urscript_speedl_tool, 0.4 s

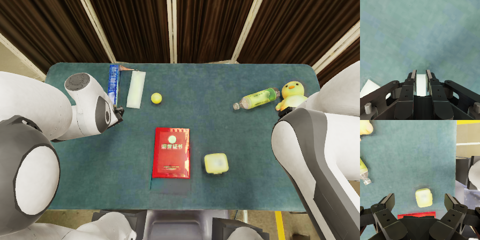R 286 543 150, -1 100 -3, -11 -3 -99, 85. L -283 791 310, 0 100 2, -85 1 -53, 16. Camera 850, 0 93 38, 100 -1 0

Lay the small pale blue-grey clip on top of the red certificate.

speedl(in_tool([0.000, 0.000, 0.000, 0.00, 0.00, 0.00]), a=5) # right
rq_move(0) # right
speedl(in_tool([0.000, 0.001, 0.002, 0.00, 0.00, 0.00]), a=5) # left
rq_move(254) # left
